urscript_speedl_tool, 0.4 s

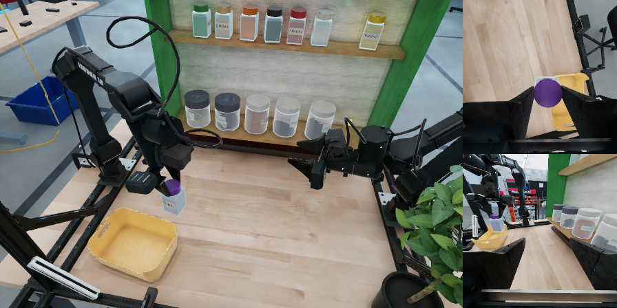R 182 487 561, -88 15 45, 45 -1 89, 73. L -140 512 460, 26 96 -14, -39 -3 -92, 43. Camera 717, 1 66 75, 100 -1 0

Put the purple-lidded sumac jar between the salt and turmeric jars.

speedl(in_tool([-0.095, -0.081, 0.060, -0.06, 0.10, 0.02]), a=5) # right
rq_move(20) # right
speedl(in_tool([0.132, -0.166, 0.049, -0.01, -0.04, 0.17]), a=5) # left
rq_move(172) # left
